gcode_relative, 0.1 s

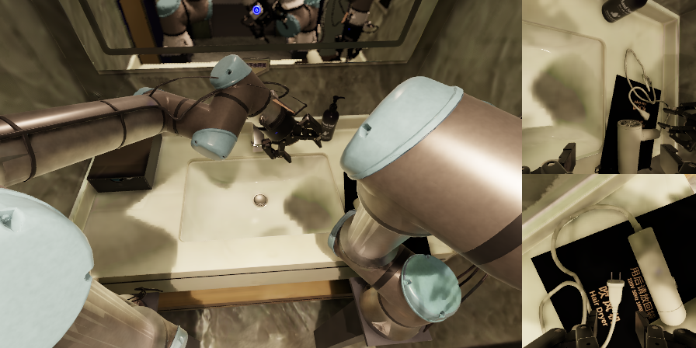R 319 -463 94, 8 12 -99, -83 56 0, 45. L 351 -149 237, 0 -60 -80, 0 -80 60, 87. Camera -115 9 777, 60 -5 -80, -7 -100 1

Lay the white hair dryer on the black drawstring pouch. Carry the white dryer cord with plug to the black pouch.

T1 G91 G1 X1.3 Y1.9 Z9.4 A0.0 B0.0 C0.0 S43.9
T2 G91 G1 X0.0 Y0.0 Z0.0 A0.0 B0.0 C0.0 S87.6
